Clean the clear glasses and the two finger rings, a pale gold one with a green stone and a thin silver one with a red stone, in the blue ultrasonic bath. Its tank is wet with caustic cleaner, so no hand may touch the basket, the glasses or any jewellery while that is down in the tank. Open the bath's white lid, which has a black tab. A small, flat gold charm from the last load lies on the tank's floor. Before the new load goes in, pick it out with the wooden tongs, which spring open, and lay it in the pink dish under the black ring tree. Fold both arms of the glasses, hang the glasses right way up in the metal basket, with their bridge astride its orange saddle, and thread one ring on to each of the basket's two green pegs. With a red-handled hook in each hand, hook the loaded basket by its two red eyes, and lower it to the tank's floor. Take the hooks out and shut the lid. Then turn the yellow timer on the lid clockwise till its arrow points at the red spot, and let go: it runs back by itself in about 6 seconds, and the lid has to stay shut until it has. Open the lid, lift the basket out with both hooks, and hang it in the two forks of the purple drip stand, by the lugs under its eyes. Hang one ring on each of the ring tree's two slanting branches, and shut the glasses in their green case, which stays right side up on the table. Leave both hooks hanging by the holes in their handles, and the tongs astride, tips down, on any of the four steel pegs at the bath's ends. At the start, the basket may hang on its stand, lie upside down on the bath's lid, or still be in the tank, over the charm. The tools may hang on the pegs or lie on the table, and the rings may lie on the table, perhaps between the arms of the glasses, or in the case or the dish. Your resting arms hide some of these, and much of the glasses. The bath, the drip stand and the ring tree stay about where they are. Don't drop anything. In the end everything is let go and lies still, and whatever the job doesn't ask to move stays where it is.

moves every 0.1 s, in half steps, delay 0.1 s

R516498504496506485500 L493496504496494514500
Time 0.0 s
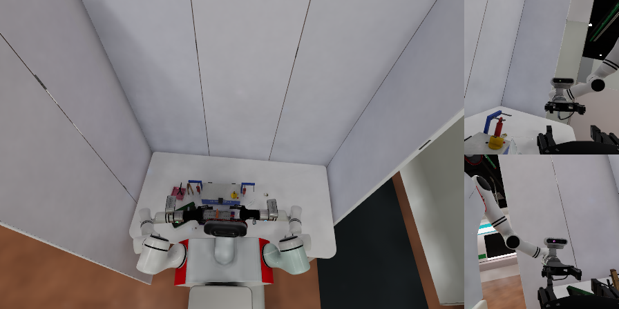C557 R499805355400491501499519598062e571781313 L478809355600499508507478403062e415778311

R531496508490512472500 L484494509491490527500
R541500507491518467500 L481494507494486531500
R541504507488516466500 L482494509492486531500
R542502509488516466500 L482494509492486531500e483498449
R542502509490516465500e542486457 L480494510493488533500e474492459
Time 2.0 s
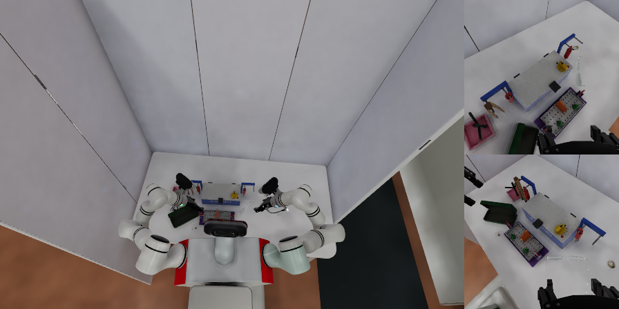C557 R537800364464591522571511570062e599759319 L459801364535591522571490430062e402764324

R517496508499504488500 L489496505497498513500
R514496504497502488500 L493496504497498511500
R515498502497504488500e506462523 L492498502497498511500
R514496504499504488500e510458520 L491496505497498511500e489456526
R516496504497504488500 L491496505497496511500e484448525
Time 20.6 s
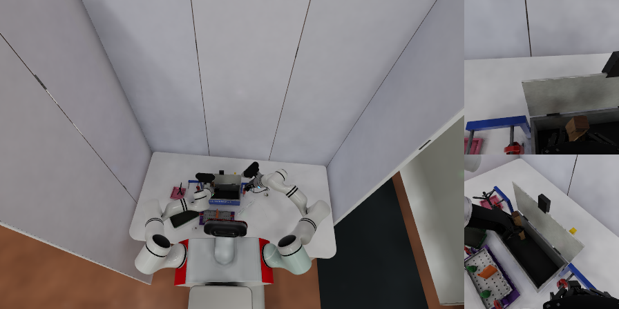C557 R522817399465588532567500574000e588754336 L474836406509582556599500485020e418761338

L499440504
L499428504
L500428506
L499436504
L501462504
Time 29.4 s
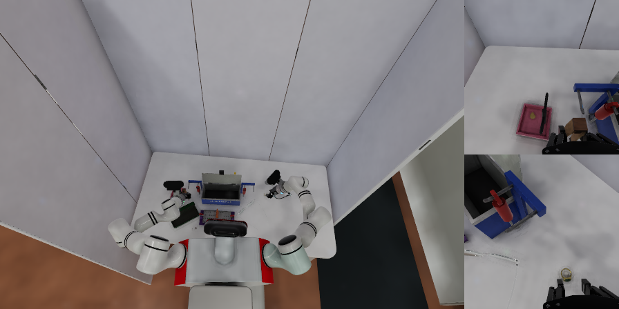C557 R558849402471593525565500576032e589759331 L436834394502582557600500497024e391760316

L513506509500504500500
L513506509
L510506507
L512506507
L510504507
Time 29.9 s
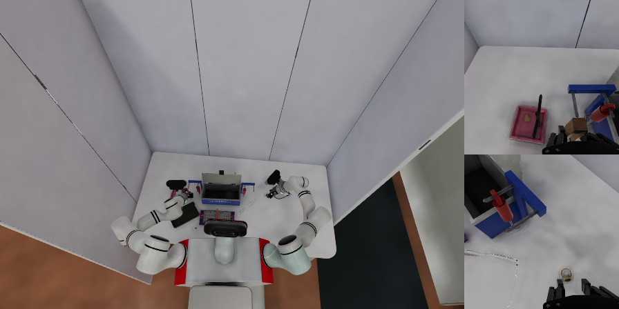C557 R558849402471593525565500576032e589759331 L439836396503582557600500496024e393761318

L505502505
hold
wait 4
L501500512501502502500
L503500524503502503500
L505500519
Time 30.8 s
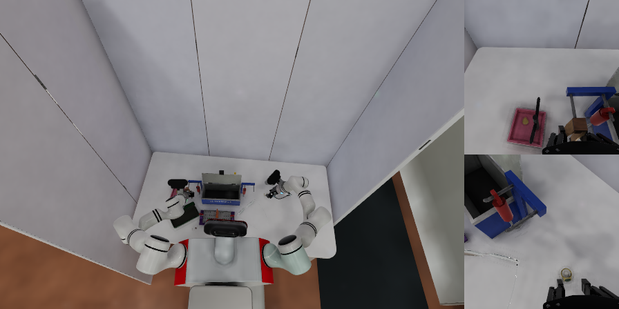C557 R558849402471593525565500576032e589759331 L439836398502582557600501495024e395761319

L504500515
L502500516
L503498518
L504498515
L503500512
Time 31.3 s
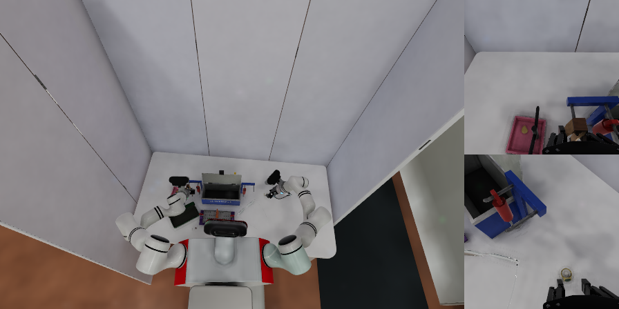C557 R558849402471593525565500576032e589759331 L440836403502582558600502495024e397761322

L503504510
L502508508
L502508508
L504504505500500500511
L502500501500500500511
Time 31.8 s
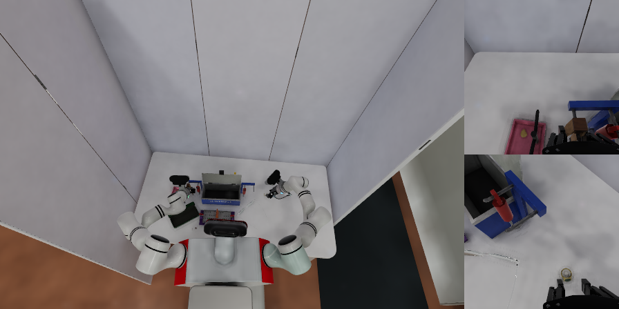C557 R558849402471593525565500576032e589759331 L440838404502582558600501495026e398761323

L502500499500500500507
hold
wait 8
R492514508
R485526514
R482520511
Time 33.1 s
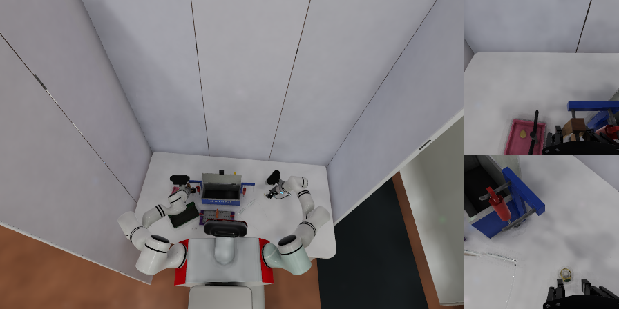C557 R557852403472593524565500576032e587760332 L440838404502582558600502495034e398762323

R484516509
R488516510
R486516510
R488506508
R491506505
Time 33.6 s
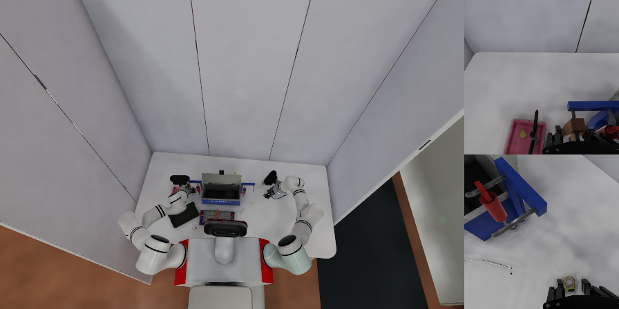C557 R555856404472593524565500576032e582761335 L440838404502582558600502495034e398762323

R493508506
R493510506
R491508507
R493508504
R493506504
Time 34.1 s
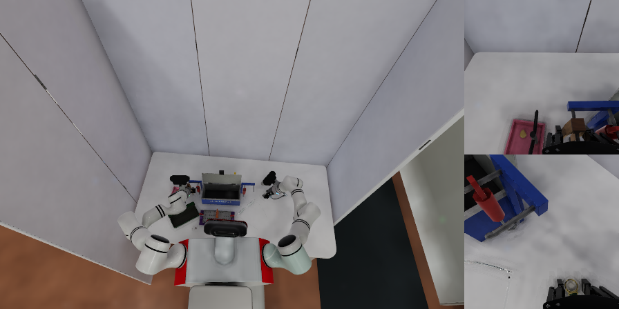C557 R554859405472593524565500576032e579761336 L440838404502582558600502495034e398762323

R495500504500502500482
R497498503500502500482
R499500502500500500488
R502502499500500500494
R502500499500500500494
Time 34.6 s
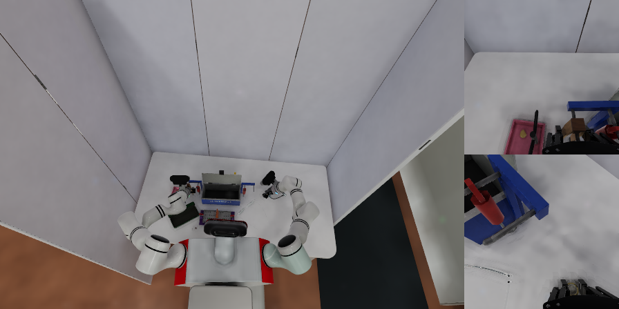C557 R553859406472593525565500576020e578762337 L440838404502582558600502495034e398762323

R502500499500500500494
R502500499500502500504
hold
hold
hold
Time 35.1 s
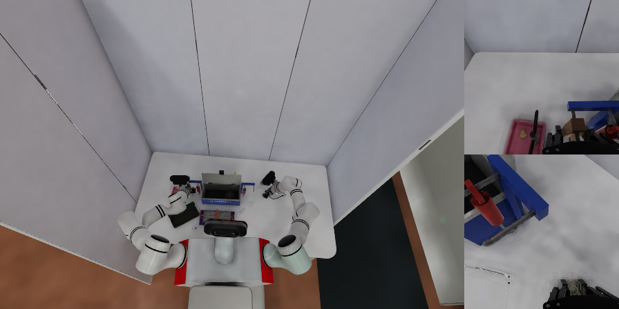C557 R553859406471593525565500576020e579762336 L440838404502582558600502495034e398761323

hold
R499476496500498500500 L498480486
R494452493 L499460473
R483444482500492500500 L490458465495506504500
R474452468499488498500 L484464459489512505500
R472462468499490498500 L484470465491510505500
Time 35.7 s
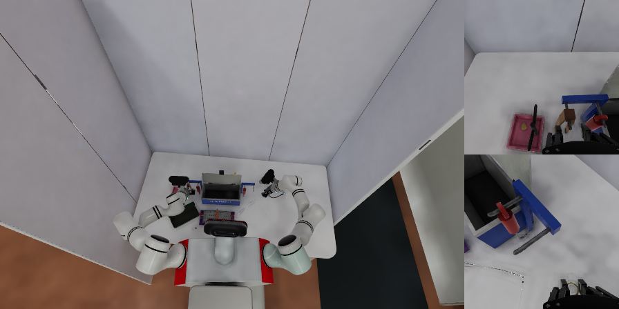C557 R550850403470593523562500578020e585760334 L440832398503583555600502492034e394758322

R472464466499488498500 L485474463491512505500
R466460462499486498500 L485478454488516508500
R460456459499486498500 L478478452486516508500
R476472475499492498500 L486484471491510505500e485482492
R475476476499490498500 L484490465493510504500e484488482
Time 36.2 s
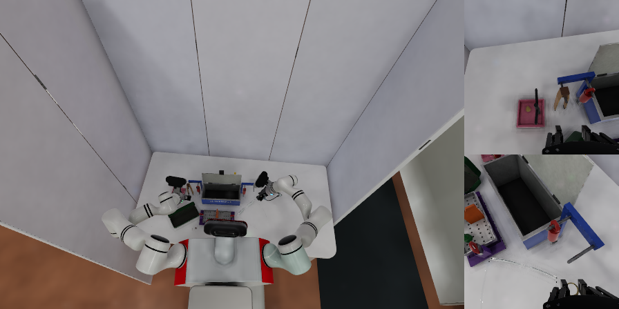C557 R541840393469593519553500585020e590758331 L437826387505589546598506479034e387749322

R462468467499488498500 L485496446488514503500
R447460461500484500500 L478496438487516504500
R471474477502490499500 L483494463492510502500
R465484479502490499500 L485502461490510503490
R452486470500488500500 L484508450488514503490
